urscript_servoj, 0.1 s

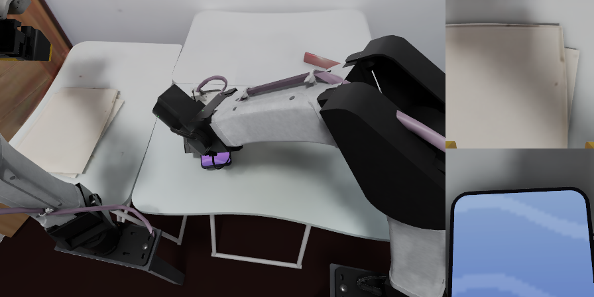R joints 64 116 76 -25 28 43, 263 103 43, 57 14 -81, 26 -97 1, 71. L joints 43 88 88 -67 17 35, 285 474 226, 46 4 -88, 8 -100 0, 57. Camera -77 -30 554, 51 17 -84, 20 -98 -8
servoj([1.1211, 2.0179, 1.3191, -0.4398, 0.4842, 0.7536]) # right
rq_move(63) # right
servoj([0.7482, 1.5372, 1.5280, -1.1763, 0.3020, 0.6113]) # left
rq_move(101) # left

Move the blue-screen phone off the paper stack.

servoj([0.9994, 1.7837, 1.0551, -0.3094, 0.4053, 0.6179]) # right
rq_move(94) # right
servoj([0.8694, 1.7062, 1.5783, -1.1065, 0.3811, 0.7751]) # left
rq_move(132) # left
